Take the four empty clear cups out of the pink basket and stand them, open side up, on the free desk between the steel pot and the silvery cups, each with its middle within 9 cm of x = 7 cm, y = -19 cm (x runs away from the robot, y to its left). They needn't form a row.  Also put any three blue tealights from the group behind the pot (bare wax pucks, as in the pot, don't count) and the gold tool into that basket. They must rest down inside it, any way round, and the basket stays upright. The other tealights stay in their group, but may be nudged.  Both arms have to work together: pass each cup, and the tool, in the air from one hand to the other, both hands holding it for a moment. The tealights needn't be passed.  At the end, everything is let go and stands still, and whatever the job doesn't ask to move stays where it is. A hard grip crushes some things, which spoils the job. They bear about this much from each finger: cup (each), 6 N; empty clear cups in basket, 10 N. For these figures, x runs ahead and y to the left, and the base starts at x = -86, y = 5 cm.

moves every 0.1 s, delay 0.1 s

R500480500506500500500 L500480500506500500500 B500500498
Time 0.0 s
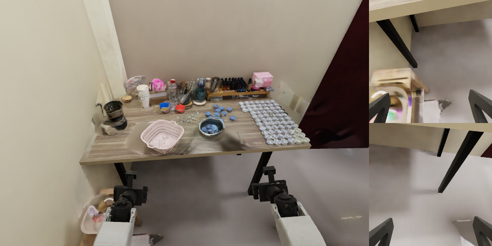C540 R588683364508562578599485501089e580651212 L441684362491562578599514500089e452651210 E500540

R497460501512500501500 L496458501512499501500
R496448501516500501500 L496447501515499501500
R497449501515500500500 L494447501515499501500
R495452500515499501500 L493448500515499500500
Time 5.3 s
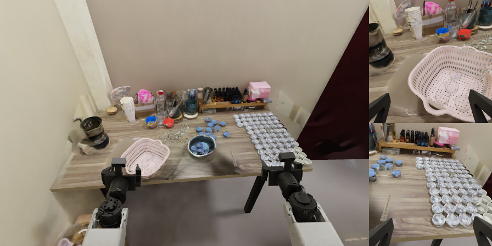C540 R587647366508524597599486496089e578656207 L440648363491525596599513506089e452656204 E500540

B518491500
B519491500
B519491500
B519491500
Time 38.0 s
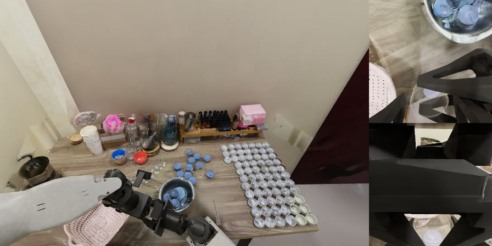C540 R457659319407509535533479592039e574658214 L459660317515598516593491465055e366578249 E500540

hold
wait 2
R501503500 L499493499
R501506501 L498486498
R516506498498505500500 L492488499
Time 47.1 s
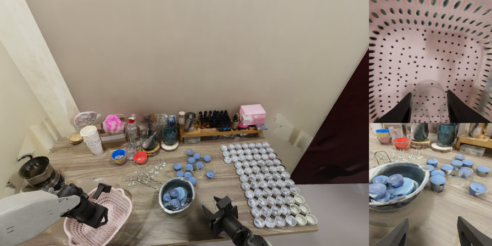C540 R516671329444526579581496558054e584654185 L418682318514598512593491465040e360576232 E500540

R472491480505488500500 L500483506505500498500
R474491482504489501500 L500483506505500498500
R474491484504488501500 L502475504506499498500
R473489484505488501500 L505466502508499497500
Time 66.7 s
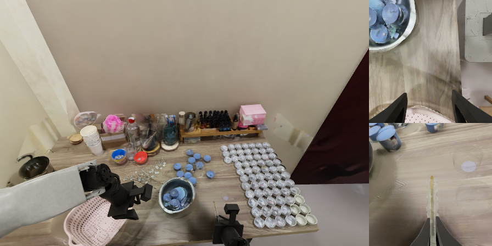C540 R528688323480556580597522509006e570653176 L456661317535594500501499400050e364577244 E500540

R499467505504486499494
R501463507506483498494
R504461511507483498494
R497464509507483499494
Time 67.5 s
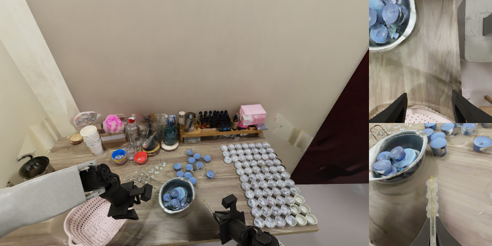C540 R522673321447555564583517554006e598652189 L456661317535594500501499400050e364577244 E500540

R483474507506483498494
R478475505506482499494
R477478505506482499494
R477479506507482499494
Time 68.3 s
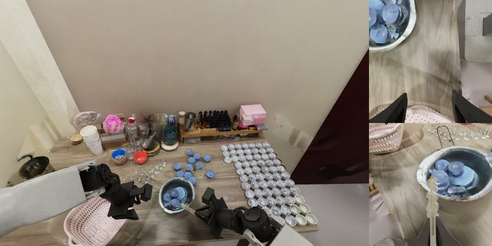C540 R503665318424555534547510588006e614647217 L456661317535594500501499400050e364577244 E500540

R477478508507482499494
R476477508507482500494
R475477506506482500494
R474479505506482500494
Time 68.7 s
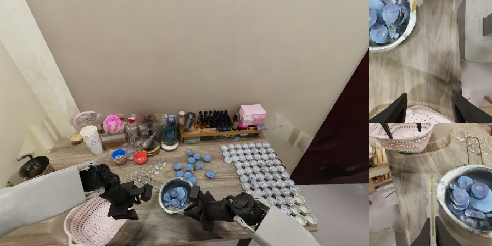C540 R494662316418556515523507597006e616644233 L456661317535594500501499400050e364577244 E500540

R474479506506482500494
R469479506506486500494
R464478506505489501494
R471481503504492502494
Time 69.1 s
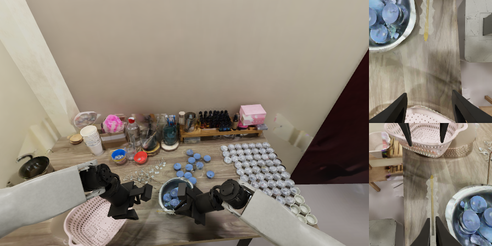C540 R485660318419558502505502600006e613641246 L456661317535594500501499400050e364577244 E500540

R475485501503496503494
R478488502503498503494
R479492501502499502494
R480490500502499502494
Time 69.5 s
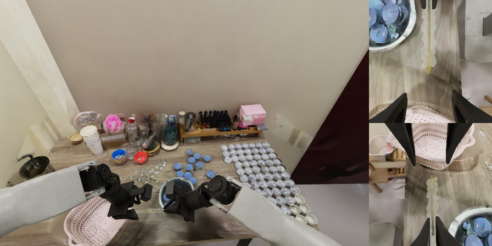C540 R478660317418557500502503600006e607642250 L456661317535594500501499400050e364577244 E500540

R482486502503499502494
R486487502503498502494
R487487503503498502494
R488489502503499502494
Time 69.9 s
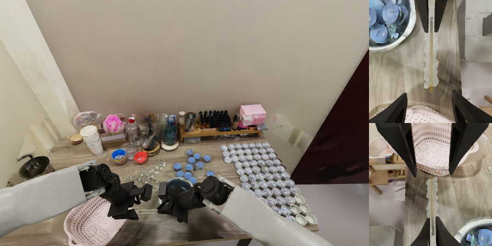C540 R473659317418557500501502600006e603643251 L456661317535594500501499400050e364577244 E500540

R487489501502499502494
R488489500502499502494
R491489501502499502494
R494488502503499502494
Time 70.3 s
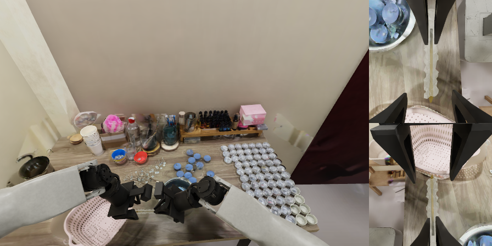C540 R471659316418557499501503600006e601643252 L456661317535594500501499400050e364577244 E500540

R495489502503499502494
R496489502503499502494
R496489502502499502494
R496489502502499502494
R496491501
R497495500
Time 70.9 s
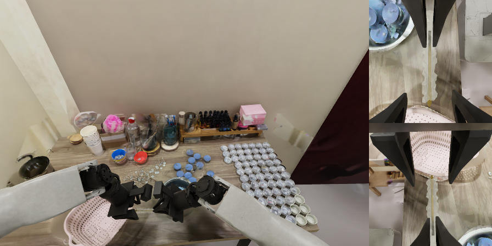C540 R470658317418557500501502600006e601643252 L456661317535594500501499400050e364577244 E500540

R499498500
hold
hold
L500500500500500500460
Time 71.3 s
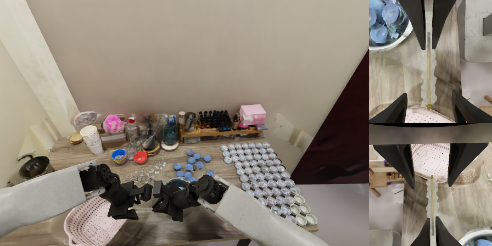C540 R470657317417556500501501600006e601643253 L456661317535594500501499400050e364577244 E500540

L500500500500500500460
L500500500500500500464
L500500500500500500484
L500500500500500500494
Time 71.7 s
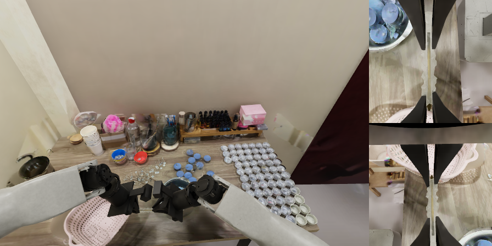C540 R470657317417556500501501600006e601643253 L456661317535593500501499400006e364577244 E500540

L500499500500500500494
L500499500500500500494
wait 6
R500500500500500500540
R500500500500500500540
R500500500500500500540
R500500500500500500520
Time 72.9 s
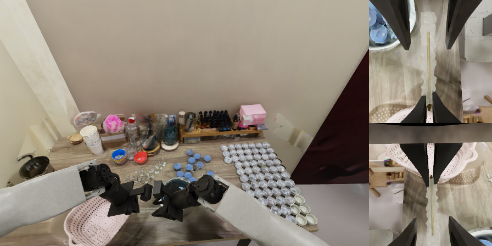C540 R470657317417556500501501600048e601643253 L456661317536593500501499400006e364577244 E500540

R500500500500499500507
hold
hold
hold
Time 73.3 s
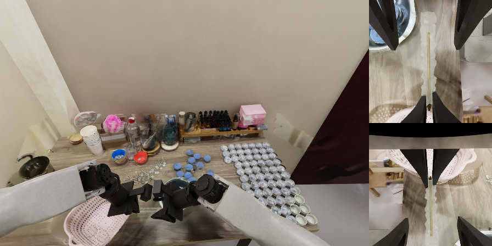C540 R470657318417556500501500600054e601643252 L456661317536593500501499400006e364577244 E500540

R506500499502502504500 L485500500501503502494
R511500500505505508500 L469499501501506505494
R513504497505506507500 L465497502501505505494
R514509494503505506500 L463498508501504505494
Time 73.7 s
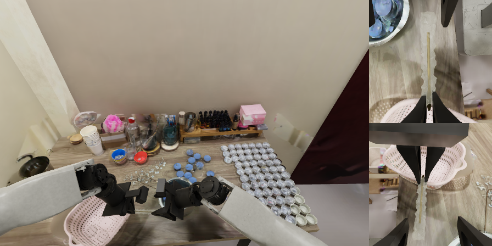C540 R472655319413548508506494600054e603645247 L448661317531595498494500400006e363575242 E500540

R513505496505505509500 L464500509501505506494
R512502498505505508500 L468501509501504506494
R511505495504505507500 L469501510501505505494
R507504494505506509500 L466501511501506505494
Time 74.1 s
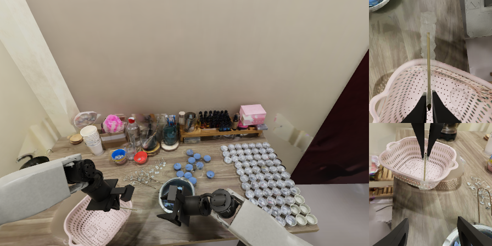C540 R476656318409537517513488598054e607647237 L436661320524597497486500401006e361573239 E500540

R505504494504505508500 L467502511501504505494e499502495
R502508490504505507500 L467503511500505505494e499504496
R500506491505506509500 L467509509500507506494
R499504491504505508500 L469513504499505506494
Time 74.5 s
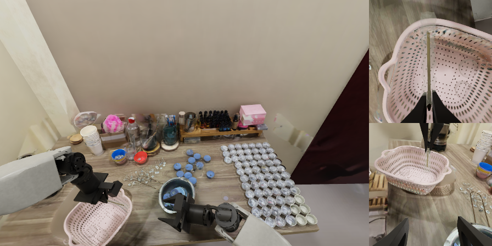C540 R477656316407523527523482596054e607649228 L422661326516599498477501403006e361573239 E500540

R495507488504505508500 L481521503499502503494
R493505489506506509500 L489530503
R492504489504504508500 L494531501500501501494
R496506492500502503500 L498530497
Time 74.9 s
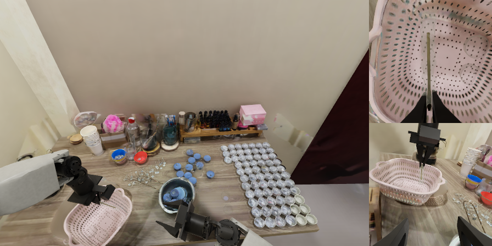C540 R475656312407509534532479592054e606651221 L416670327513599497476500403006e362575240 E500540

R499504498 L500525499
L501522501
R501500502 L501518500
L501515499
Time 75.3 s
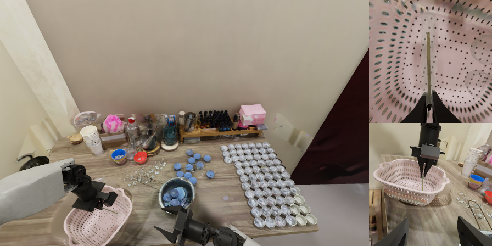C540 R475658311407510535532480592054e605651218 L416678327513599497475500403006e363578241 E500540

L501513498
L500511499
L500510499
L500509499
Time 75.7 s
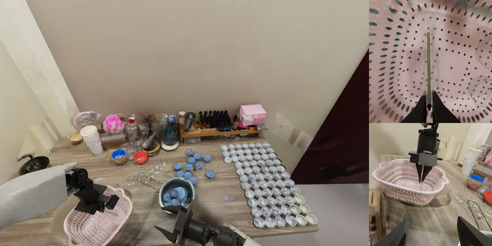C540 R475658311407510535532480592054e605651218 L416682327513599497475500403006e364580242 E500540

L501509500
L501509499e502509499
L500506499e502507498
L500506496
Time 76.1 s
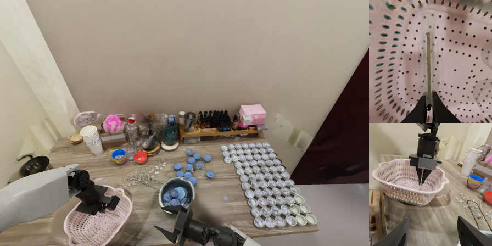C540 R475658311407510535532480592054e605651218 L416684328513599498475501403006e364581242 E500540

L500504496
hold
hold
L500501499499500500518
L500501500499500500518
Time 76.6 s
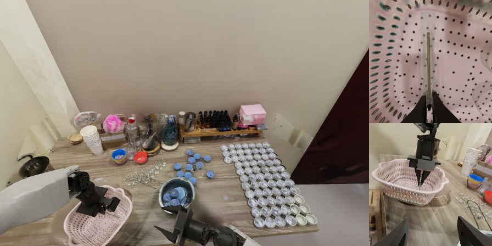C540 R475658311407510535532479592054e605651218 L416685327513599497475500403009e365582242 E500540

L500501500500500500515
hold
hold
hold
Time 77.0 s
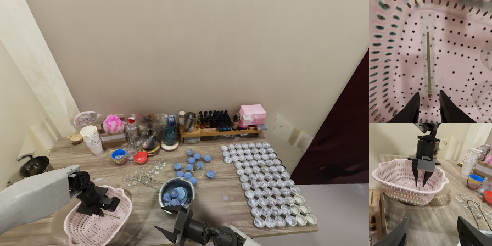C540 R475658311407510535533479592054e605651218 L416685327513599496475499403023e365582242 E500540

hold
L501496500
L502492499
L504483499
L505476499
L502469502499493501500
L500467502497486502500
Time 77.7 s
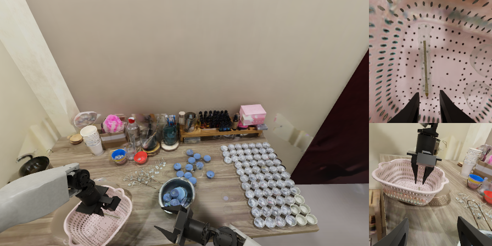C540 R475658311407510535533479592054e605651218 L418678325513599495478498402023e364580241 E500540

L500473496496484502500
L502478491496484503500
L503487482496484503500
L505493477496484503500
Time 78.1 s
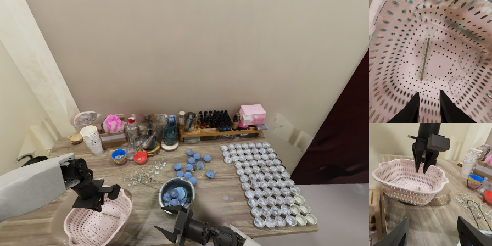C540 R475658311407510535533479592054e605651218 L419669322510599492502491400023e362577239 E500540

L505497475496486502500
L504500477497488501500
L503501480498490501500
L501501489499494501500
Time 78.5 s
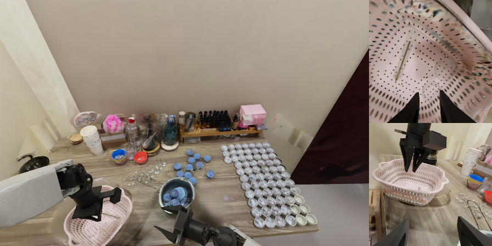C540 R475658311407510535533479592054e605651218 L421668313510599489520487403023e361575235 E500540

L501500491499496501500
L502499492499495501500
L502499491498495501500
L501501492499496501500
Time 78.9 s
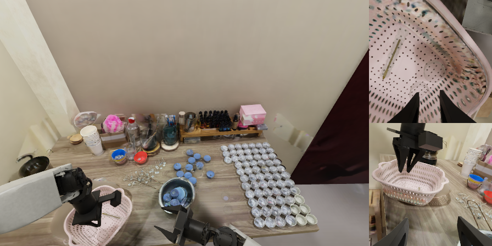C540 R475658311407510535533479592054e605651218 L422668310509599487527485405023e360575234 E500540

L501501493499496501500
L502500491499496501500
L501500492499496501500
L500499495499497501500
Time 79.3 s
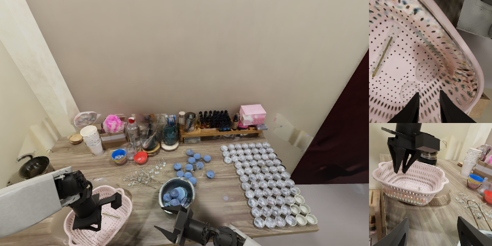C540 R475658311407510535533479592054e605651218 L423669307509599486532484407023e360575233 E500540

hold
hold
hold
hold
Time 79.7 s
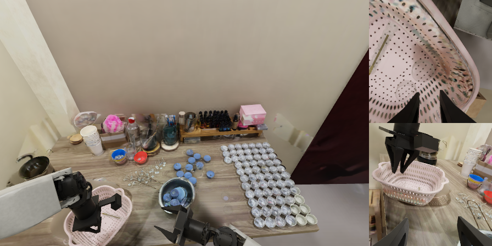C540 R475658311407510535533479592054e605651218 L423669306509599485533483407023e360575232 E500540

L499510501501500500523
L498521501500500500523
L498527500499500500513
L499526500
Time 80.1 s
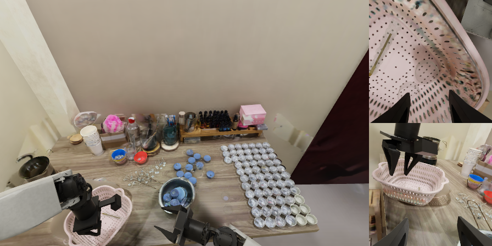C540 R475658311407510535533479592054e605651218 L421674307508599487534485407045e360576233 E500540

L501519499
L501515499
L501513499
L502513497
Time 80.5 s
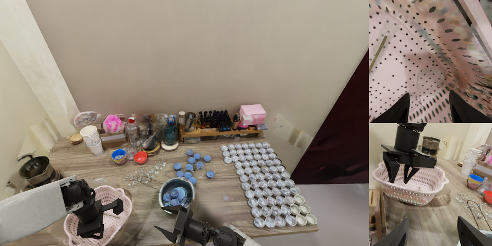C540 R475658311407510535533479592054e605651218 L422680307508599487534485407045e361579234 E500540

L502510497
L501509498
L501509499
L501510498
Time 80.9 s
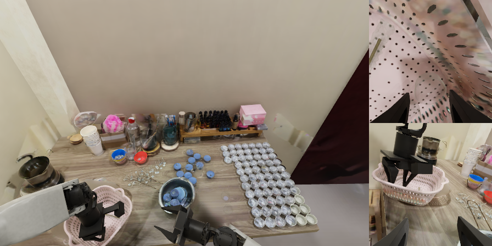C540 R475658311407510535533479592054e605651218 L422683307508599487534485407045e362580235 E500540

L502510497
L502507498
L501504499
hold
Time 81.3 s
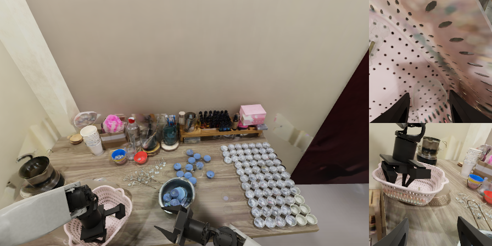C540 R475658311407510535533479592054e605651218 L422685306508599486534484407045e362581235 E500540

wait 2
L500503499
L500504499
L500503499
hold
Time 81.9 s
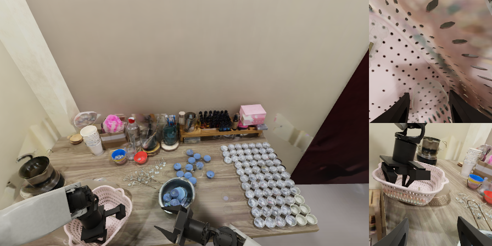C540 R475658311407510535533479592054e605651218 L422686306508599486534484407045e362582235 E500540

hold
hold
L500500500500500500493
L500500500500500500493
hold
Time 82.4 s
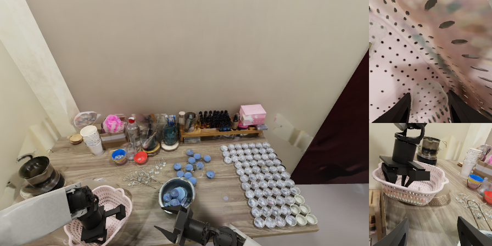C540 R475658311407510535533479592054e605651218 L422686306508599486534484407040e362582235 E500540

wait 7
L501497502
L501495503
L502492505
L502489506
L502486508501500499500
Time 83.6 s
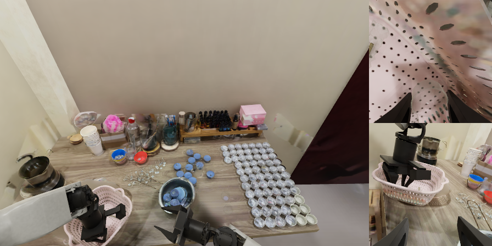C540 R475658311407510535533479592054e605651218 L422685307508599485534483407040e362581236 E500540

L503483510502500498500
L501479512502500496500
L498477513502500495500
L499470510502499495500
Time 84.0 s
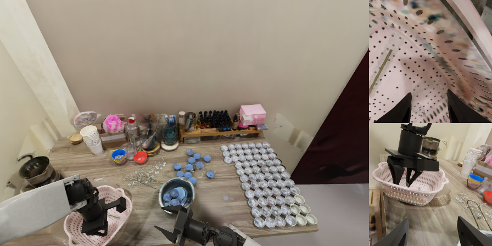C540 R475658311407510535533479592054e605651218 L424678311513598488532484407040e362579235 E500540

L504464505502499494500
L507462502502500494500
L510472502504493494500
L514481502506486494500
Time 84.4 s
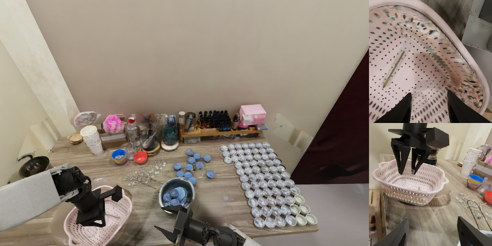C540 R475658311407510535533479592054e605651218 L428665314523597493535485408040e360575232 E500540

L516489499505484494500
L518495495504483493500
L521499498505483494500
L523499498505483494500
